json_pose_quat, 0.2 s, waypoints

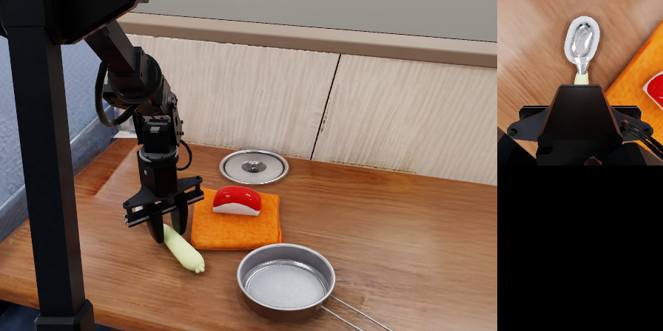R 296 80 22, 1 0 -100, 80 -60 1, 22. Camera -180 -172 419, 83 26 -50, 30 -95 0
{"arm": {"position": [0.296, 0.080, 0.022], "rotation": [0.002, 0.895, 0.446, 0.003], "gripper": 0.022}}

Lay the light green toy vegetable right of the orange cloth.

{"arm": {"position": [0.296, 0.080, 0.021], "gripper": 0.010}}
